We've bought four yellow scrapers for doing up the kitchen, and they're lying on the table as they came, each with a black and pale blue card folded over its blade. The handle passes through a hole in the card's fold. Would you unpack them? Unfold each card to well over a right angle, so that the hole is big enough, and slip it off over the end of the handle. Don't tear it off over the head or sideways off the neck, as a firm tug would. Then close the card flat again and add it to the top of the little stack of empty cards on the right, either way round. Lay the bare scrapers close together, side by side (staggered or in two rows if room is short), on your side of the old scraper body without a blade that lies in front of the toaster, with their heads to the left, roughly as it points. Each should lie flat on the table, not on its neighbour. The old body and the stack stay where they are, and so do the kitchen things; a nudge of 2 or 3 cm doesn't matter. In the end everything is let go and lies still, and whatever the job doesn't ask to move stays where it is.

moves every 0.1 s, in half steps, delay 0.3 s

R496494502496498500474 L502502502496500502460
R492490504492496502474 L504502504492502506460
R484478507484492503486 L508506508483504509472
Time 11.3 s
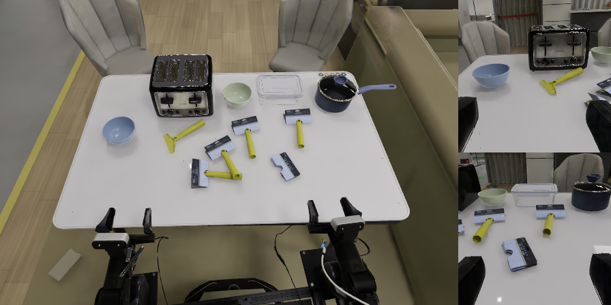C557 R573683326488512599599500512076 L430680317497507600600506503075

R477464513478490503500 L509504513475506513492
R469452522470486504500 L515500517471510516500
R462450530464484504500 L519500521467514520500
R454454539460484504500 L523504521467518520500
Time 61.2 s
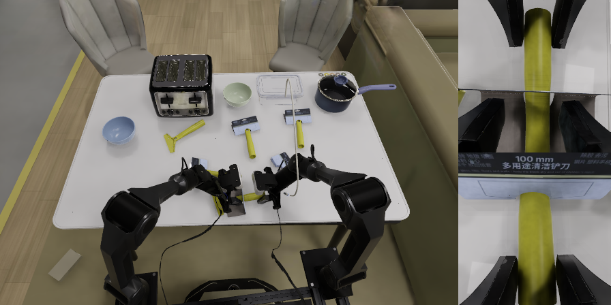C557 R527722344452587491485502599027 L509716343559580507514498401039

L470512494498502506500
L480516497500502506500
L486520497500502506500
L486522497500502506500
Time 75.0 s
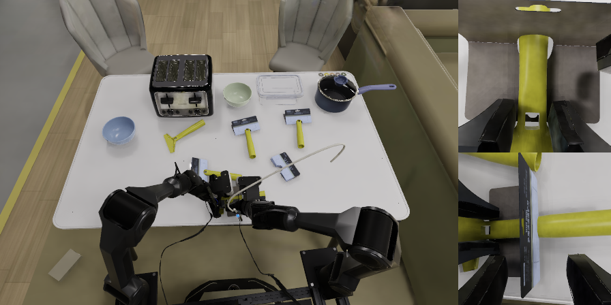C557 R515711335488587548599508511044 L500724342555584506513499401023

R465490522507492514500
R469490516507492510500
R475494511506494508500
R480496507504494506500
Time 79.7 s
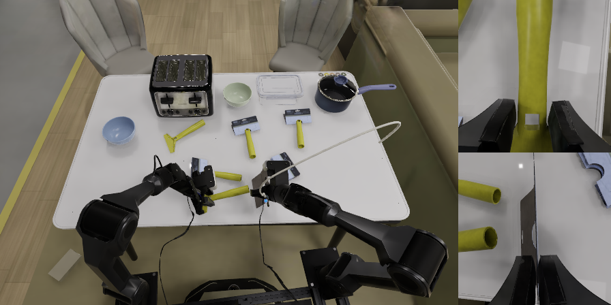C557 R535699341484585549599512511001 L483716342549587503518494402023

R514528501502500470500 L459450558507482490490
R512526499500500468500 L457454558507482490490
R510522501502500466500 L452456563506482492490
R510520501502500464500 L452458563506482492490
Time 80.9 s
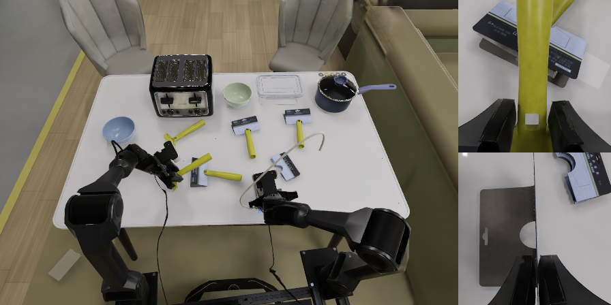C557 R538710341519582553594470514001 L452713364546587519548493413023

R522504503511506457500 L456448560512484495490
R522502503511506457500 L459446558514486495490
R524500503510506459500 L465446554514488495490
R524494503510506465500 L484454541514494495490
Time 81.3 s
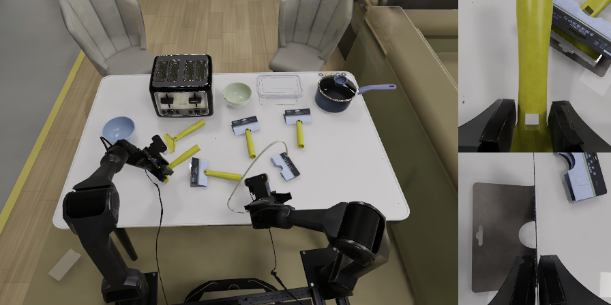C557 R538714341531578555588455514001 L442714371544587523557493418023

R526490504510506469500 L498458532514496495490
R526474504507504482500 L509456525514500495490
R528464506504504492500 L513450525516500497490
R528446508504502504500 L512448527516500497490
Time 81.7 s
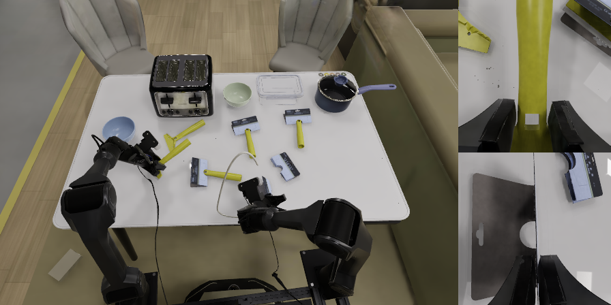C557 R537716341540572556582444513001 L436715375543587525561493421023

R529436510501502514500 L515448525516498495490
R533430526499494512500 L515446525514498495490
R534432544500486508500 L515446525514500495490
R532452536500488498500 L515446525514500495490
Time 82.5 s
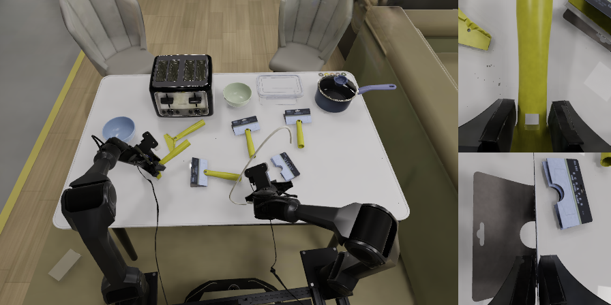C557 R538704349523577559587457522001 L436715375543587526561494421023

R523488551507484474500 L509460513510500499490
R521488545507486476500 L507470510508500498490
R522486541509490479500 L508472508506500498490
R522486535507492480500 L508474508506500498490
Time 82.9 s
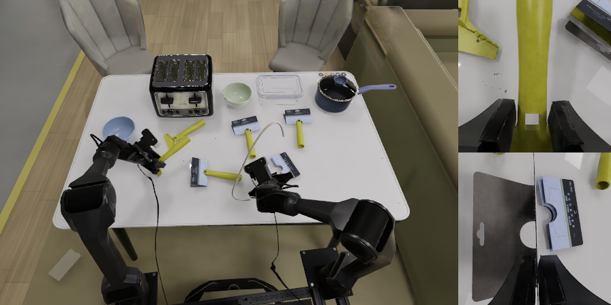C557 R539705357523574563580449530001 L436712377543585529561496421023

R522486533507492482500 L508474508506500498490
R520484529507494482500 L508474508506500498490
R519484525507496484500 L508474508506500498490
R519484519507498486500 L508474508506500498490
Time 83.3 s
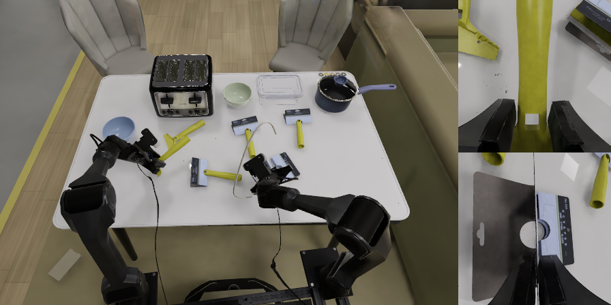C557 R540705362522572566576445534001 L436712377543585529561496421023

R519484513505502488500 L506476508506500498490
R520488505505504488500 L506484506
R520492497503504488500 L504492504
R522494493501506488500 L504496502
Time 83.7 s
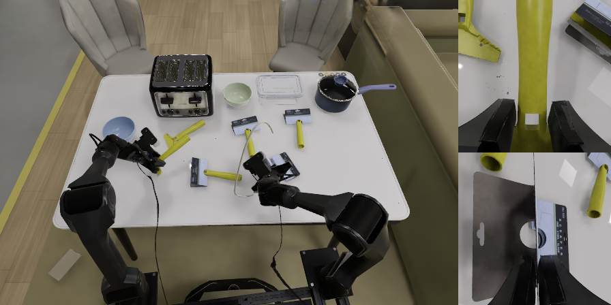C557 R540705363522571567574443536001 L437710378543585530561497421023

R522492495501504488500 L504496502
R522492495501504488500 L504496502
R522492495503506488500 L504496502
R522492497503506488500 L504496502
R524492497503506488500 L504496502
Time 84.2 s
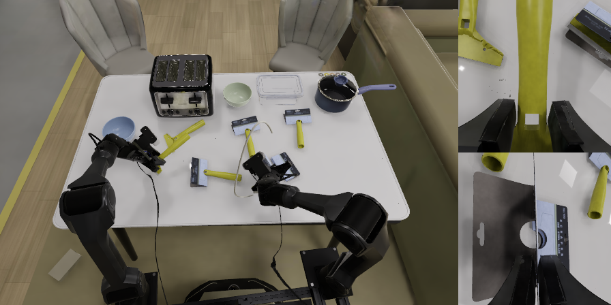C557 R540706363522571567573443537001 L437709378544584531561497421023

R524492497503506488500
R524490497503506488500
R524490497503506488500
R524490497503506488500
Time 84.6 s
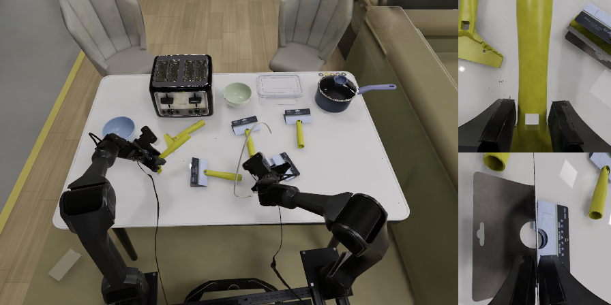C557 R540706363522571567573443537001 L437709378544584531561497421023

R524490497503506488500
R524490497503506488500
R522492497503504490500
R516494499500504492500
R510494501
R506494500
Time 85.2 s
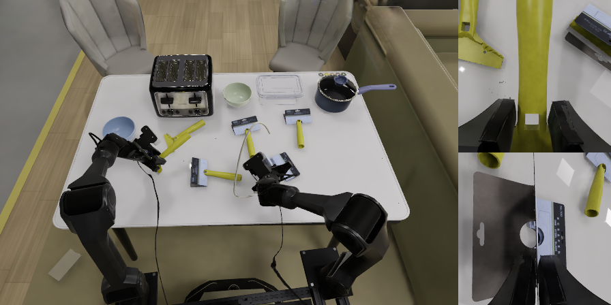C557 R542705363525570567572440535001 L437709378544584531561497421023

R504494502
R504494502
R504494502
R504494502
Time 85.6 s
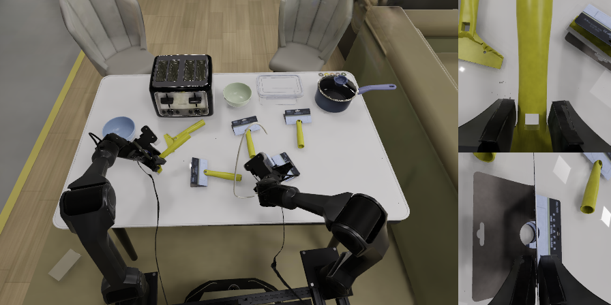C557 R542705363526570567571439536001 L437709378544584531561497421023

R504494502
R502494502
R502494502
R500496502
R500496502
R498496502
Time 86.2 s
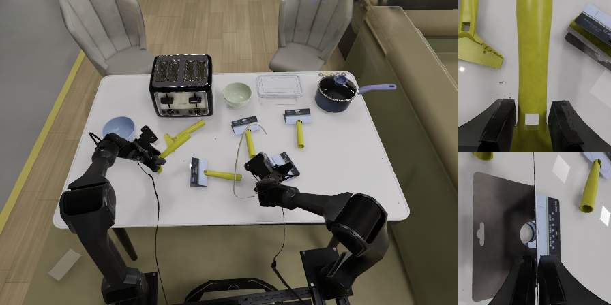C557 R543705363527570566571439535001 L437709378544584531561497421023

R511498511 L500512498
R523500517 L500524498
R540504530500504500500 L500536496
R550508537 L498548496
R558512541496502500500 L498556496
R560516544 L498556494
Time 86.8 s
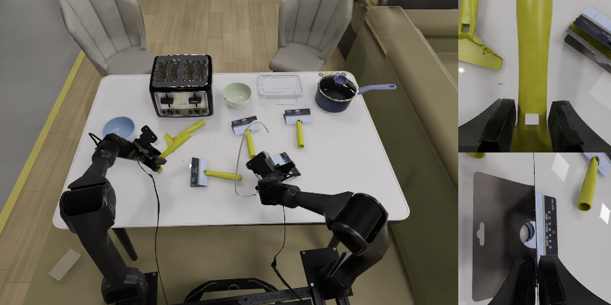C557 R546705365528570566572439533001 L438709378545584532561497421023

R554518539494500500500 L498556494
R544520535 L498554492
R529526524498500502500 L498554492498502500490
R515530515 L498554492
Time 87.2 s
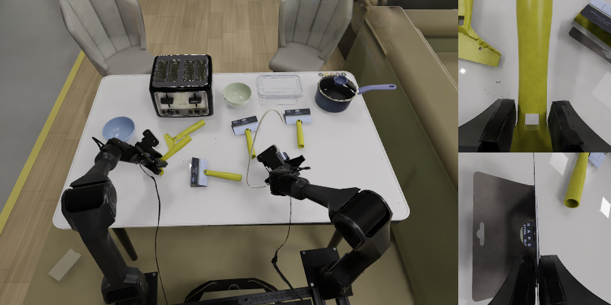C557 R556707371531571563573440532001 L438715378544584533561498421023

R504528506 L499550490
R502524502500502502500 L497544490
R500516502 L497534490
R500508502 L497526490
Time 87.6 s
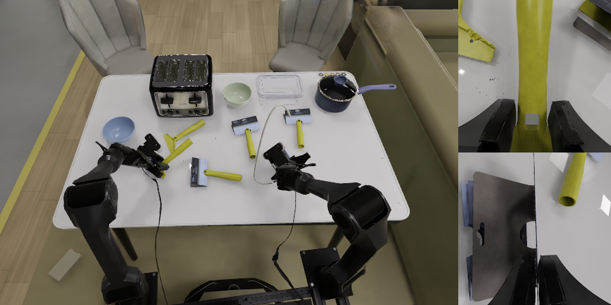C557 R560711374531572563573440533001 L438721379545583533561498421023

R500504500502500502516 L497524488494502502514
R500502500502500502516 L497524486494502502512
R500502500502500502511 L497524486494502502510
L497522486494502502500
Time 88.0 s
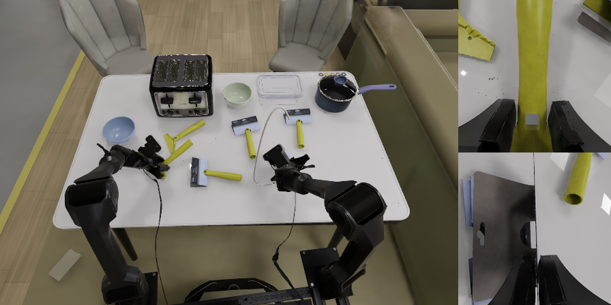C557 R560713374531572562573440533005 L438722379545583534561499421024

L499522486494502502500
L497522486494502502500
R488488501497500510500 L497522486494502502500
R478472503497498516500 L497522486494502502500
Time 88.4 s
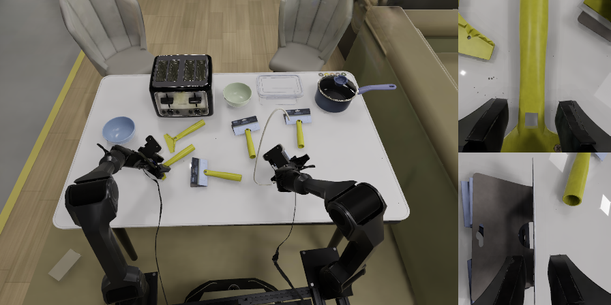C557 R560713374531571563573439532016 L438723379545583534561499421034

R462452504495496524500 L497522486494502502500
R450438505494496532500 L497522486494502502500
R461434514488500533500 L499500488
R475436525484502533500 L498474492
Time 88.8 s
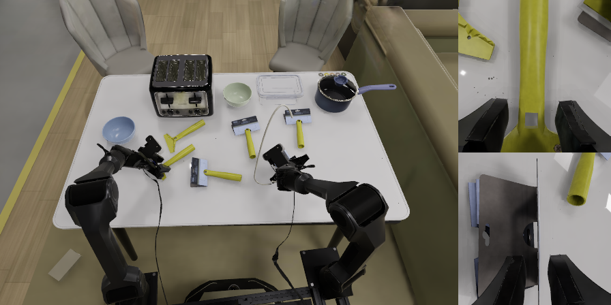C557 R557710374526575561577446534016 L438723379545583533561499421034

R486448529482502531484 L498448496
R492458532482500529484 L500426502
R492482530484500527500 L500424504
R494502530487500525500 L500432504
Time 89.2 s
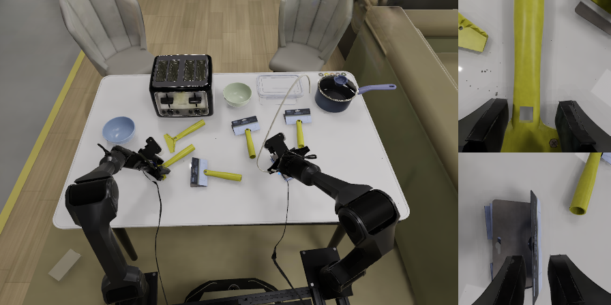C557 R555702376518583553584459536005 L438722377544584530561497421034

R491520525489500523500 L498448502
R489526525491500523500 L498460502
R477522521493500524500 L498472504
R469516518495500522500 L498480504
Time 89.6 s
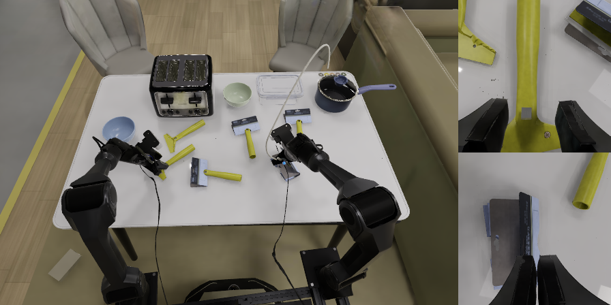C557 R557704377511592539589474538000 L438712377545584530560496420034

R463512514497500522500 L496490506
R461508514497500522500 L496496508
R463510514495502522500 L496496508
R463510514495502520500 L498494508
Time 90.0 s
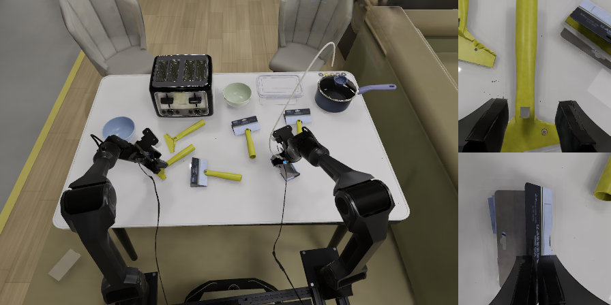C557 R556709377506595531590482539000 L438711377545584530560496420034

R467512514495502520500 L498494508
R469514512495502520500 L498494508
R471514514495502520500 L498494508
R473516514495502522500 L496494508
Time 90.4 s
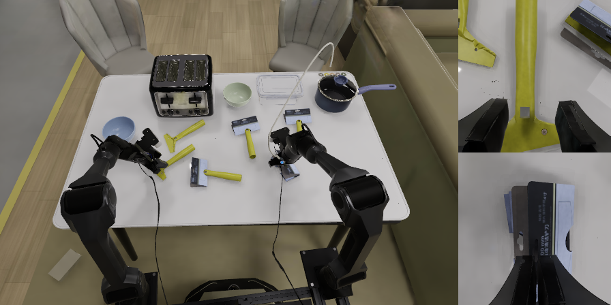C557 R553714375501598522591490539000 L438711377545584530560496420034

R475516517495504522500 L498494508
R477516517497504520500 L498496506
R477510521501504518500 L498496506
R479506525505502514500 L498496506
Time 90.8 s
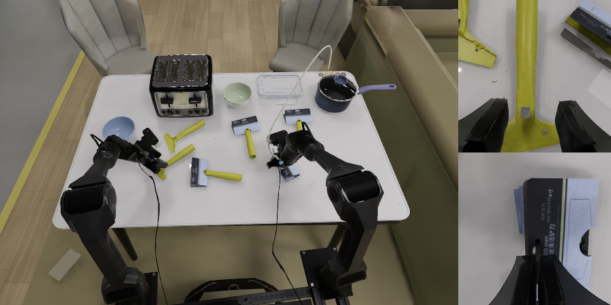C557 R551719374496599513592499540000 L438711377545584530560497420034

R479496525509504513500 L498496506
R481490525511504513500 L498498506
R481474523511504513500 L498498504
R481458523511504513500 L498498504
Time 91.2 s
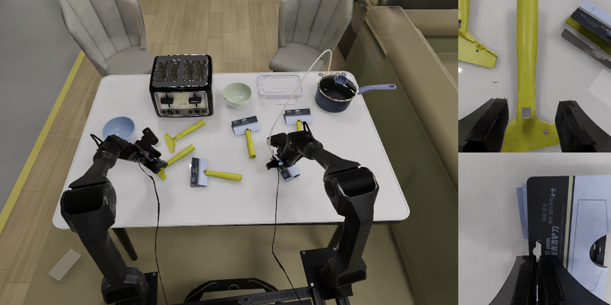C557 R551722374493599509592502540000 L438711377545584530560497420034

R487436519515504513540 L498498504
R491418518519504515540 L498498504
R499414522529504520535 L498498504
R503424524533504520516 L498498504
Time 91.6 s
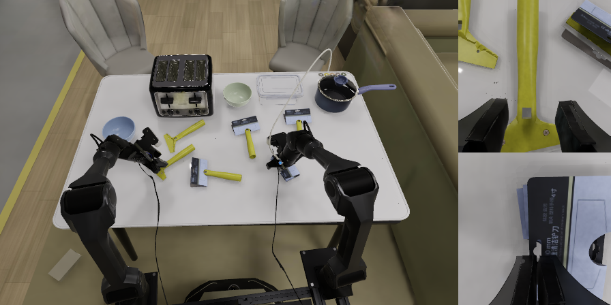C557 R551719374493599510592503539020 L438711378545584530560497420034

R499446522527504518500 L498498504
R497454524527504518500
R496456526527504518500
R495460526523504515500
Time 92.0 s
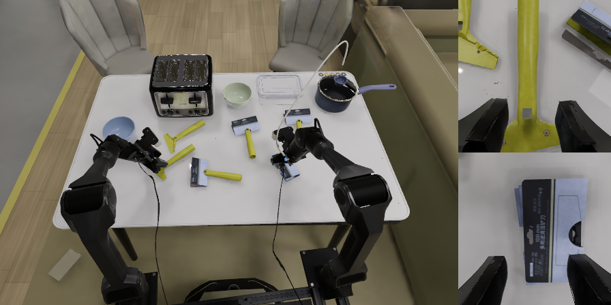C557 R554710374489598518592503539046 L438711378545584530560497420034

R492462528523504513500
R490466527521504513500
R489470525519506513500
R486472527517506513500
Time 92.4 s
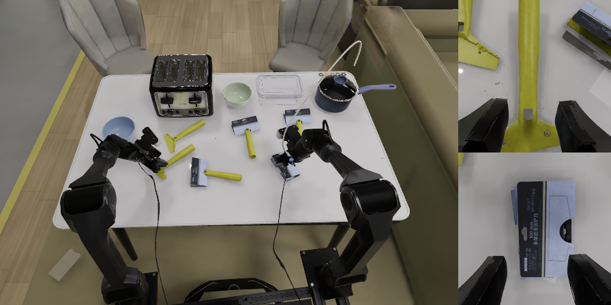C557 R555708374487597522592503540046 L438710378545584531560497420034

R485480523513504511500
R487486517512502509500
R487490515510500509500
R487494511508500506500
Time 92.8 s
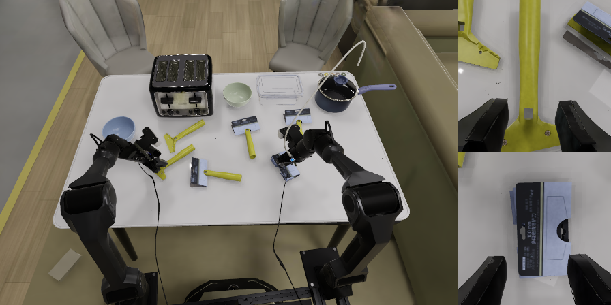C557 R556707374486596524592503540046 L438711378545584531560497420034

R485494511506500506500
R485492513508502506500
R485490515508502508500
R485488519510502509500
R483488519510502509500
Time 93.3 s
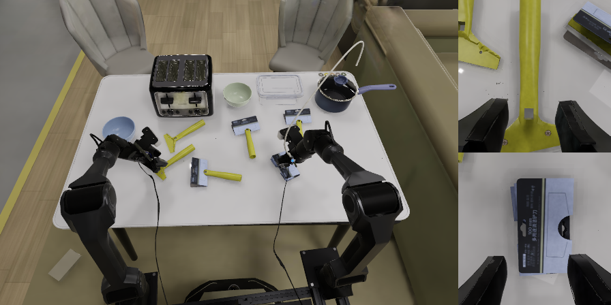C557 R556708373487597522591503541046 L438711378545584531560497420034

R485488521512502509500
R483488521512502509500
R483488521512502509500
R483488521512502509500
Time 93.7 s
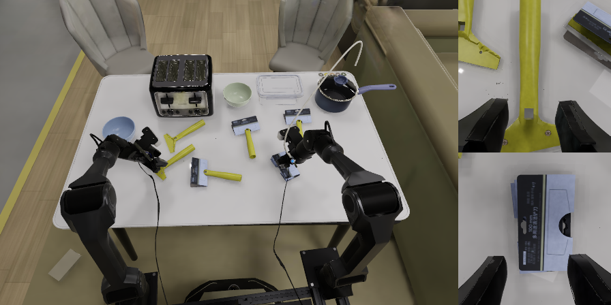C557 R556708373487597521591503541046 L438711378545584531560497420034

R485488521512502509500
R483488521512502509500
R485488519510502509500
R485490517510502509500
R487490517510502509500
R487490517510502509500
R487490517510502507500
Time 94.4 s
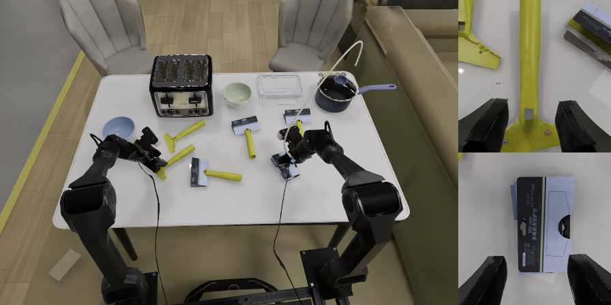C557 R556708373487597522591503541046 L438711378545584531560497420034

R487490517510504507500
R487490517510504509500
R487490517510504509500
R489490515508504506500
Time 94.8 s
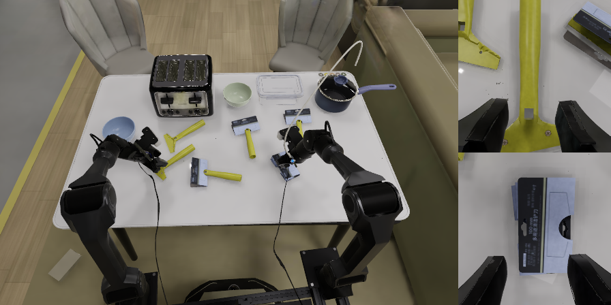C557 R556708373486597522591503542048 L438711378545584531560497420035

R489490515508504506500
R487490515508504508500
R487490515508504508500
R489490515508504506500
R489490515508504506500
R479488515510500509510 L507500484500502502506
R471488514511496511510 L516498469500506504506
R457486514513486513506 L527500443498512506500
R447484513515480513500 L538500424498516508500
R455484513513484513500 L534502440498514506500
R451484511515482513500 L532504436496516508500
R447484509515478513500 L532506428494516508500
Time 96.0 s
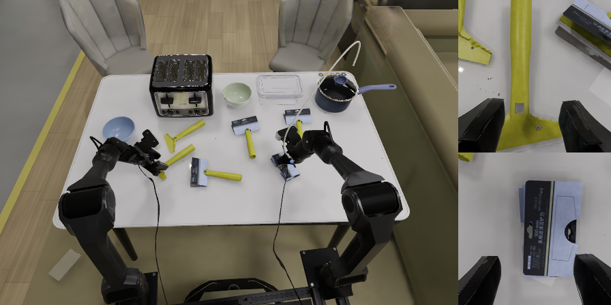C557 R552708373483596523588504548056 L440710372544585529558498419040

R447484509515480513500 L530508428494516508500
R439482509515476513500 L532510424494518508500
R432482506515470515500 L533510420491518510500
R424480506517466517500 L530512424491518510500
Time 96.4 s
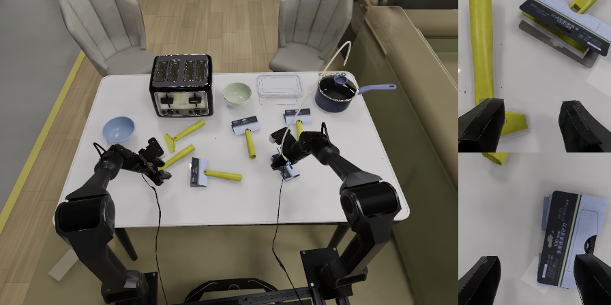C557 R547708372478595522580505559056 L445709362544586525552499415040

R420480505517464517500 L528514430492514508500
R418480505517464517500 L521514445492510506500
R418480505517462517500 L515514457492508504500
R418480505515462517500 L508516470492504504500
